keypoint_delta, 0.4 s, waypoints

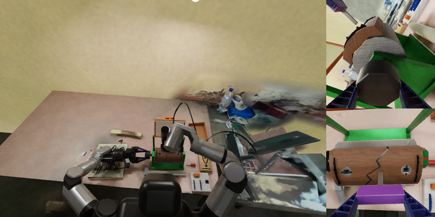R 72 836 451, -1 94 33, 100 1 -2, 60. L -85 972 497, 100 -1 -1, 0 89 -45, 54. Camera 1077, 2 71 70, 100 -3 0

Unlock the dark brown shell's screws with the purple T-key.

R527504500517500499484499500 L500500500500478511500522489
